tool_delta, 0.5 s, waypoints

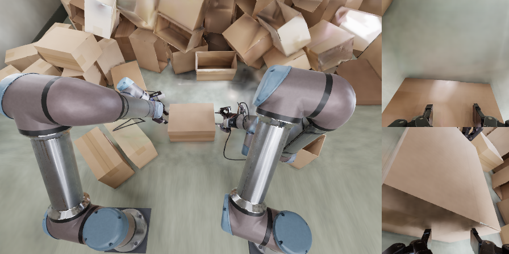R 118 868 572, -60 60 53, 1 -66 75, 58. L -176 868 580, 54 84 -9, 1 10 100, 59. Camera 960, -3 86 51, 100 4 0

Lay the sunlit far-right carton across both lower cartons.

R506497508500500501501 L497500507500500500499
